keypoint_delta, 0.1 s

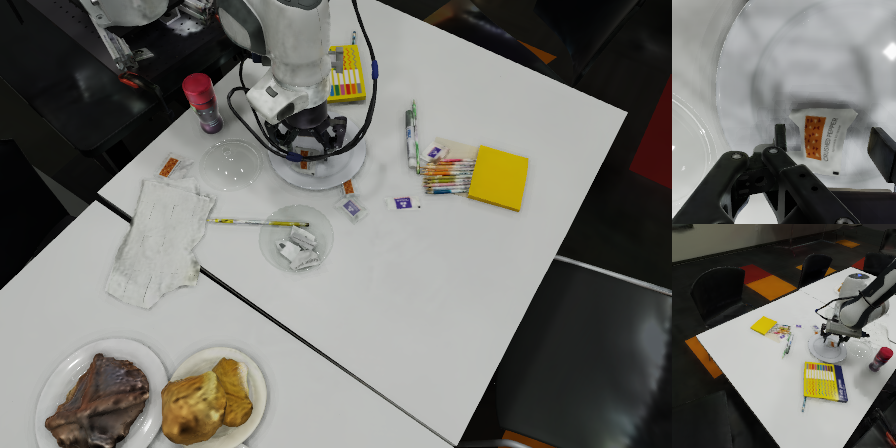R -51 694 512, 0 100 0, 100 0 -8, 63. Camera 716, 0 89 46, 100 0 0

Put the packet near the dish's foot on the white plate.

R516466478504500492496499509
